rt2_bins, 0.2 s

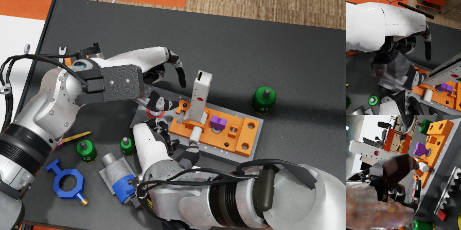R 348 -16 69, 63 -49 -60, 17 84 -51, 27, tips 11 84 183, 0 125 182, -11 82 116, -28 85 117, -46 87 119. L 413 3 126, -13 -69 -72, -99 17 1, 31, tips 6 -79 184, -4 -128 181, -16 -84 118, -33 -83 117, -51 -87 118. Camera 93 -33 765, 40 6 -91, 14 -99 0

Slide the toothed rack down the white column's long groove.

0 123 127 127 151 128 109 187 128 128 128 128 128 128 128 128 128 128 128 128 128 128 128 128 128 128 128 128 128 156 128 128 128 128 128 128 128 128 128 128 128 128 128 128 128
